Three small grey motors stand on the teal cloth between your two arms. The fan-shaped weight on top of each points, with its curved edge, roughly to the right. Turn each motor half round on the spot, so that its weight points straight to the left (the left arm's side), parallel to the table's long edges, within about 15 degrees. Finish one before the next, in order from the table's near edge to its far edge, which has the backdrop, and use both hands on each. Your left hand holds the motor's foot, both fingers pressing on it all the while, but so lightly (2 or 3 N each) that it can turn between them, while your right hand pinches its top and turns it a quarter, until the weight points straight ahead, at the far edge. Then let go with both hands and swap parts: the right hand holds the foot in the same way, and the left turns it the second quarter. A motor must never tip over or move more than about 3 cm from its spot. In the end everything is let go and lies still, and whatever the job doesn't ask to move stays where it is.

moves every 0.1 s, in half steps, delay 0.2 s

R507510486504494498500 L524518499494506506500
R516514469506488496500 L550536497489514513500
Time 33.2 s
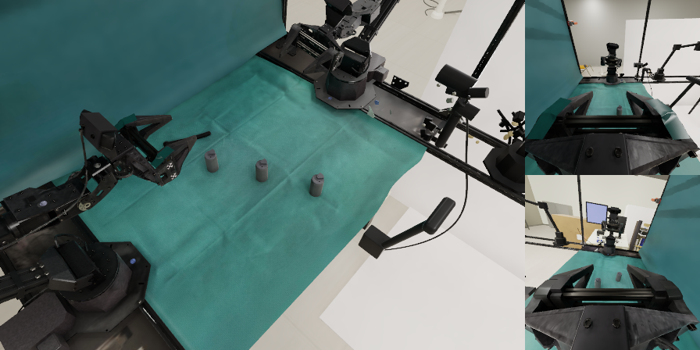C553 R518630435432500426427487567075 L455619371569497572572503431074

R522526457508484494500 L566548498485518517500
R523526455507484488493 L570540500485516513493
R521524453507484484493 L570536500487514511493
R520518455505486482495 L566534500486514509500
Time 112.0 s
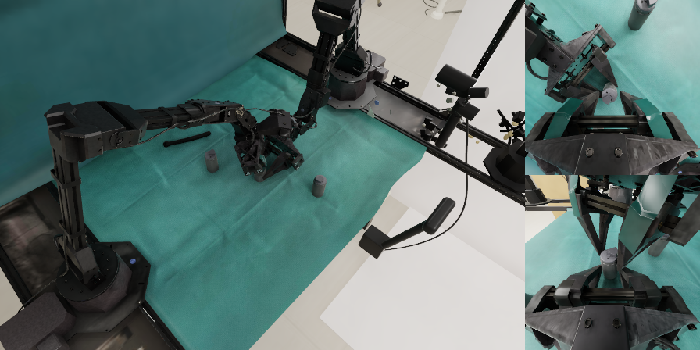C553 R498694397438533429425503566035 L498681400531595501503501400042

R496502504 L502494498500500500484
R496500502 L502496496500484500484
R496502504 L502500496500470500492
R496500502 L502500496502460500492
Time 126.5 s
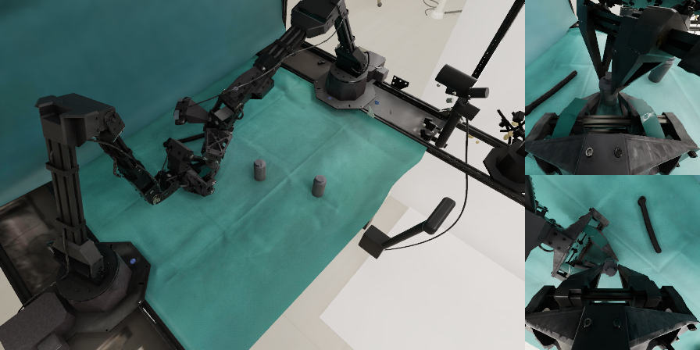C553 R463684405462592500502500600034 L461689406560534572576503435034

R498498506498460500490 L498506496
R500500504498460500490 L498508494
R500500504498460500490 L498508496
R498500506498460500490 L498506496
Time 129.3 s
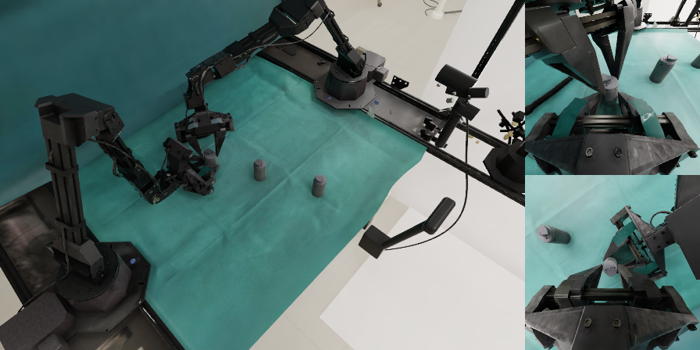C553 R463684409510593465404500473034 L460689407560534573577502436034

R496506502 L500510492
R494506502 L504508492
R494506502 L502510492
R496506502 L502508494
R494506504 L502508494
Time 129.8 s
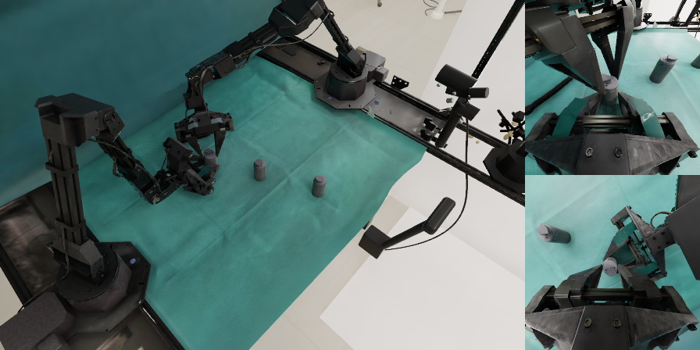C553 R463684409510593465404501473034 L460689407560534573577502436034

R498508502 L504510492
R498506502 L502508492
R496506502 L502508494
R496504502 L502508494
R494506504 L502508494
R496506502500502498514 L502508492498502502521
R498508502500502498514 L502508492498502502521
R498502502500502498510 L504508492498502500512
L504504494
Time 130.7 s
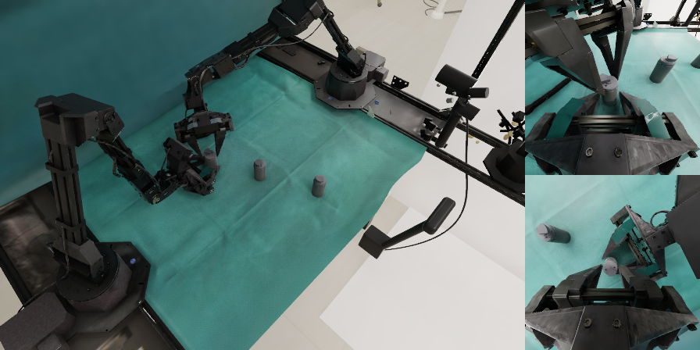C553 R462685410511593465404501473045 L460690407560534573577502436053

R500486504498512506505 L487496477498500504500
R501470514499520512505 L472488460498500506500
R505460516499528518508 L469482456499500520500
R507456516497534522506 L468484462500502532500
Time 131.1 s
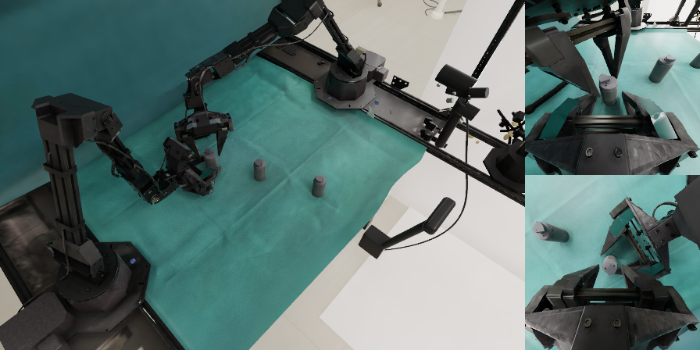C553 R462684411507593465402499478051 L459687404559534573577503436054

R515464513497534524507 L474482469502504538500
R523472513495534524500 L480478471504506538500
R525476511493532526500 L485476475502506538500
R529480512491532527500 L485478479500508538500
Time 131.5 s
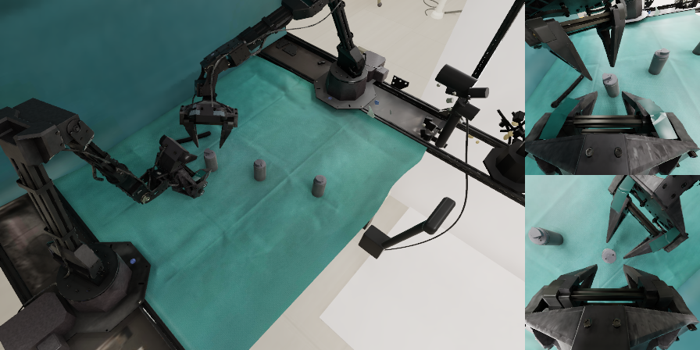C553 R463679415486593465401485500059 L455681400552543574573522436054

R531488514487530525500 L489476485498508536500
R531494516483530525500 L491478490498508534500
R535502514481528523500 L498474500494510534500
R531502514477526525500 L502472506492512535500
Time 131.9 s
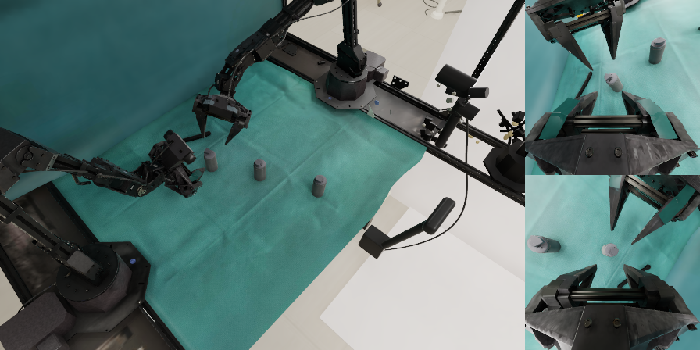C553 R468678419465586464407471522060 L452675398544553573563539433054

R533514510475524521500 L505474514488514533500
R531518508471524520500 L509478518484514533500
R526524505469520516500 L509486520478518533500
R522526501467518514500 L511490519476520531500
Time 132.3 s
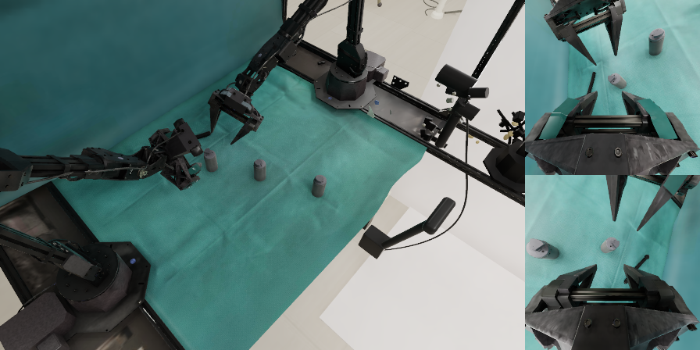C553 R472680421448575459416464542060 L453669399538565566549546426054

R518526497465516510500 L515494519471518522500
R516532497466510508500 L511504521469516520500
R514540493468508504500 L509512520465518518500
R508540496466508502500 L509512522465520518500
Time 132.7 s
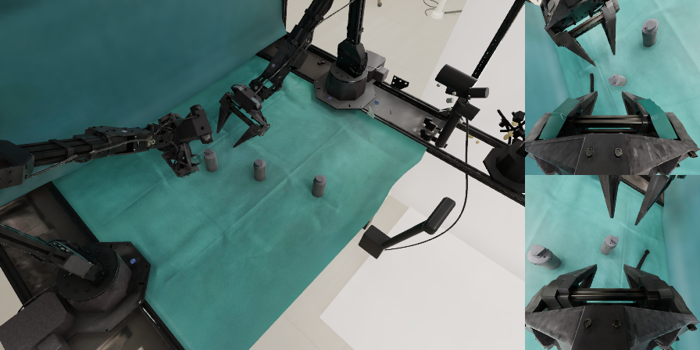C553 R475683421437560451425469558060 L456666403533580551530542414054

R504538496464508498500 L509516520465522514500
R502536498466508498500 L509518516465522510500
R502534496466506496500 L509520514466522508500
R504530494468504496500 L509520512468520504500
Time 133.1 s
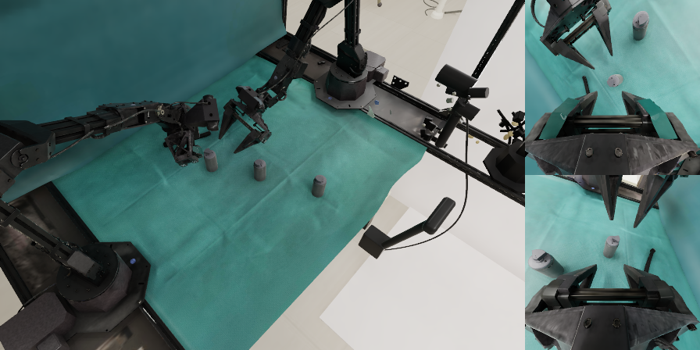C553 R474688419434548442428482567060 L458668406530591529513526404054

R506524498478502495500 L509516510476516501500
R506522498482502495500 L505518510480512501500
R502522496482502495500 L506518508480512501500
R502520494480500495500 L508520508480514501500
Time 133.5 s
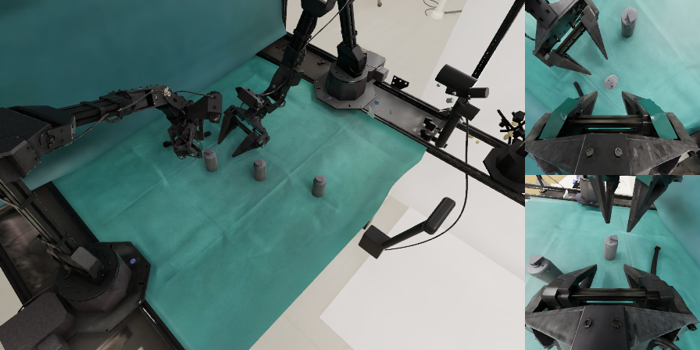C553 R473690417433538437430494571060 L459670407531595511502511401054

R502516496484500495500 L504516506484510499500
R502512496490500497500 L504510506490506499500
R504510496 L502508504494502500500
R504504496 L500506508
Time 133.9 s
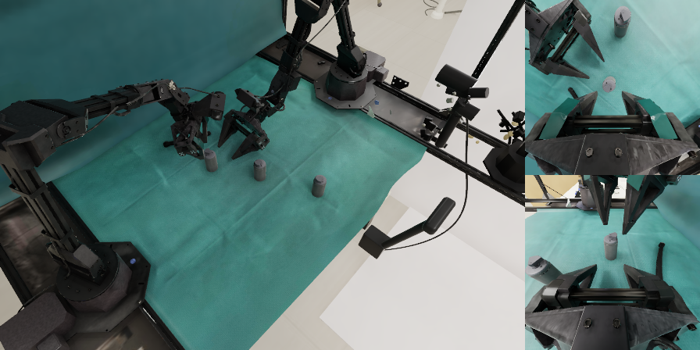C553 R473692417433534434430502572060 L460672408531595501495502400054

R504508500 L500508506
R504506498 L500508506
R506508498 L500510504
R502506500 L500508504
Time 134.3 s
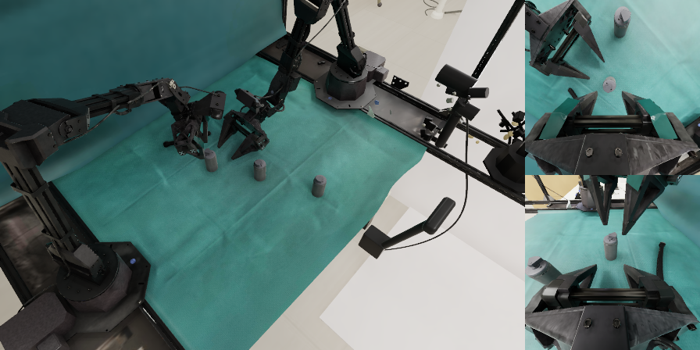C553 R473692416433534434430502572060 L460672408531595500495502400054

R506508500 L500506504
R504506498 L500504504
R506510500 L498504504
R506506498 L500506504
R506506498 L500504504
R506506498 L500506504
R504506498 L498504504
R506508500 L500504502
R504508498 L500504504
R506506498 L498504504
R504508500 L500504504
R506506498 L498506502
R506508500 L498506504
R506508500 L500504504
R504506498 L498504504
R504506500 L500506500
R506508498 L500504504
R506512500 L500504502
R504508498 L500504502
R506508498 L498504502
R491510484 L506514498
R478512469 L510524491498502500500
R468512462 L512532491
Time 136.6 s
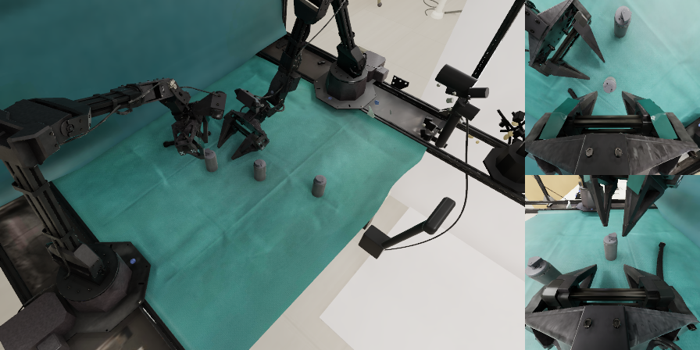C553 R472692416433533434430502572060 L460672408531595500495502400054

R472512460 L511536489
R482514469500498494500 L511530489
R486510471498498496500 L510530491
R488508473 L508528492
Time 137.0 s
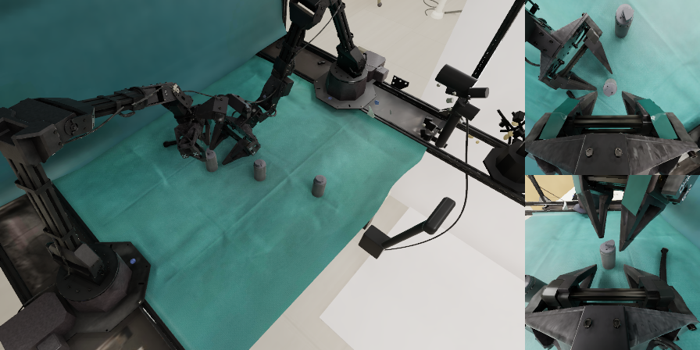C553 R466693411433534434431502572060 L462676408531595500495502400054

R491510474498498500500 L510528491
R493508476 L507526490494502500500
R495506476 L507522490
R499504480498496500500 L505520490
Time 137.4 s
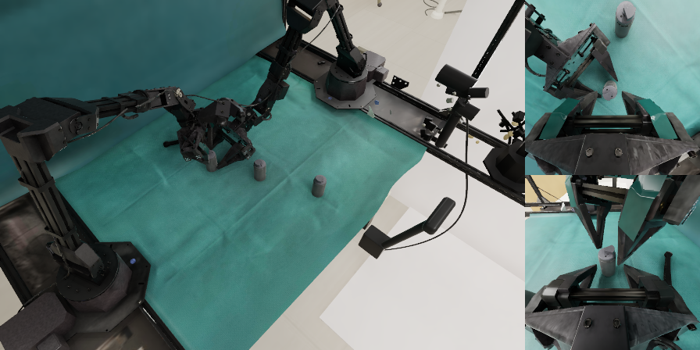C553 R462693408433533434431502572060 L463679408531595500495502400054

R505506486496498500495 L506514492498502500495
R505506490498498500495 L504514492496500500495
R509506489498498498495 L503512490496502500495
R507502490498498500495 L504512492496502500495
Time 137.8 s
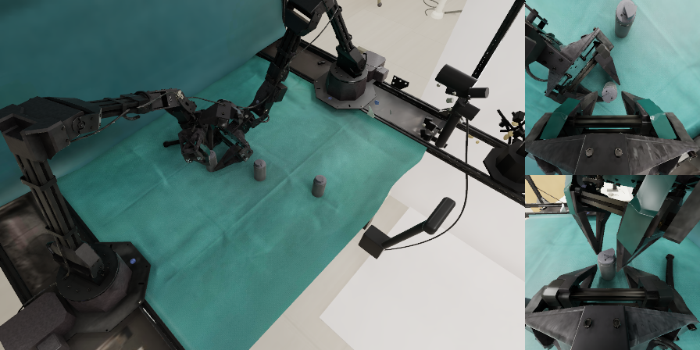C553 R461693407432533434431502572056 L463680408531595500495501400050

R507502490498498500495 L501510490
R508504492 L502510492
R508504492 L504510492
R509508489 L502510492
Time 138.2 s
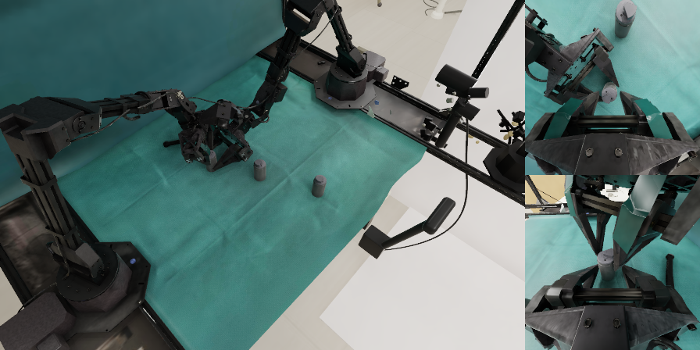C553 R461693407432532434431503572050 L463680408531595499495501400045

R508506492 L504510492
R508506496500498498495 L502506494498500502500
R508504498500498498495 L498498498
R508504498500498500495 L498498498
R508502496500498500495
R508504498500498498495
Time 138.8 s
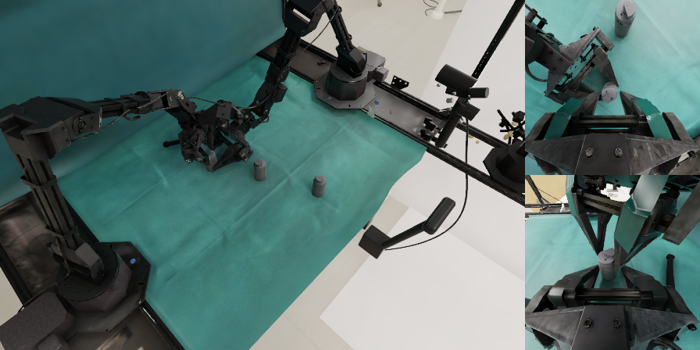C553 R461693407433533434430502572045 L463680408531595499495501400045

R508504498500498498495
R506502498500498500495 L502498502
R504500498498500500495 L504498504
R504500498498500500495
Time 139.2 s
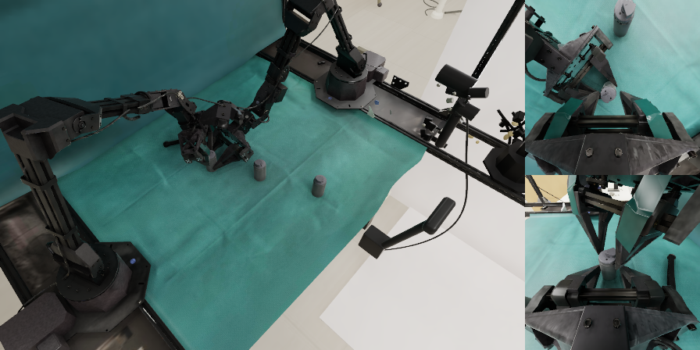C553 R462694406433533433430502571039 L463680408531595499495500400045

R504500498498500498495
R504500500498500500495
R504502504500500498495
R504502500498500498495
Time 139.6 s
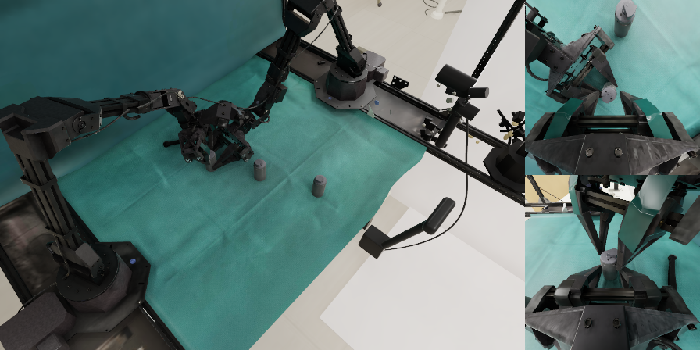C553 R462694406433533433430502571034 L463680408531595499495501400045

R502504504500500498495
R504502502498500498509
R504504502
R502502502
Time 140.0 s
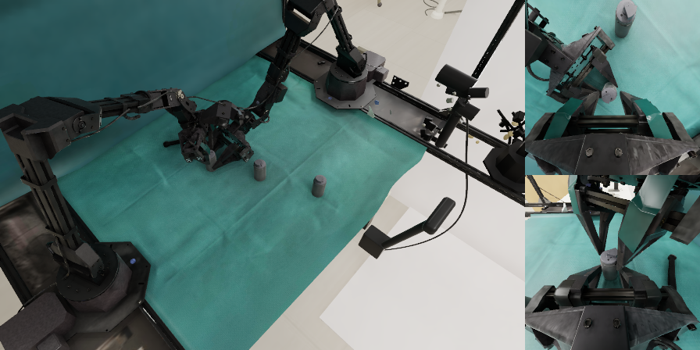C553 R462694406433533433430502571034 L463680408531595499495501400045

R504502500
hold
hold
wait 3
R502502502
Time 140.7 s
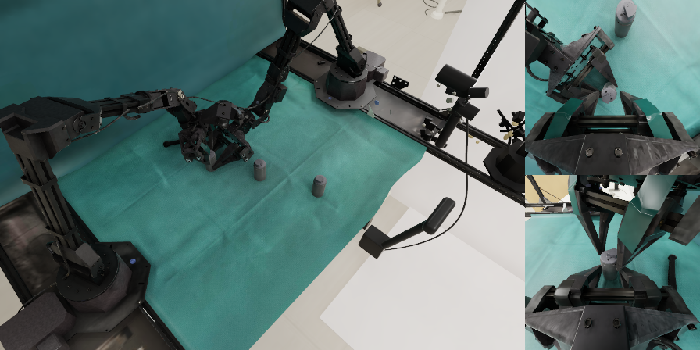C553 R462693406433533433430503571034 L463680408531595499495500400045

R502502500
R504502500
R504504500
hold
R504502500
R502504500
R504502500
R504504500 L498502504
L497504510
L497502510500500500492
L498500506500500500492
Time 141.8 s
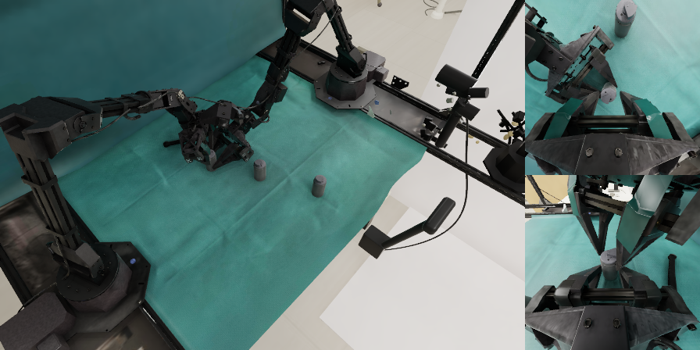C553 R462693406433532433430503571034 L463680409531595499495500400045

R504502500 L496498504502498500484
L496500502500500500484
L496500498500484500484
R504504500 L502496494502468500492
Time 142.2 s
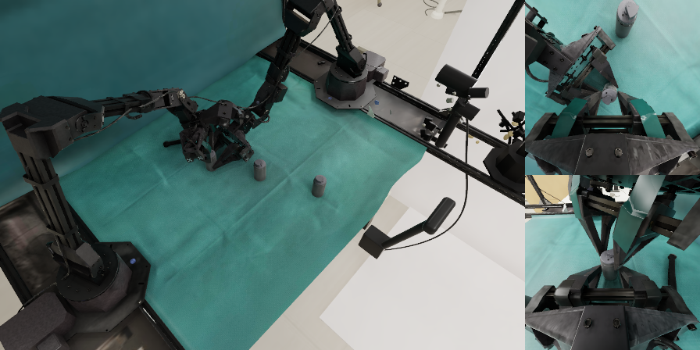C553 R462693406433532433430503571034 L463680409531595498495500400034

L500498494502458500492
L498498496504456500492
L498500496502458500490
L496500496502458500490
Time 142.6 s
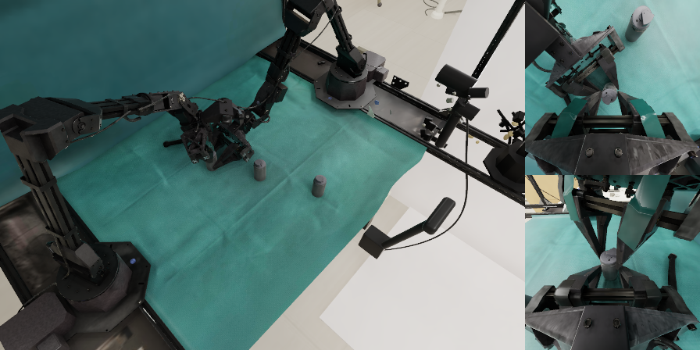C553 R462694406434532433430503571034 L463680409530595506519500402034

L494498496502458500490
L494500494500458500490
L494500494500458500490
L496500494502458500490
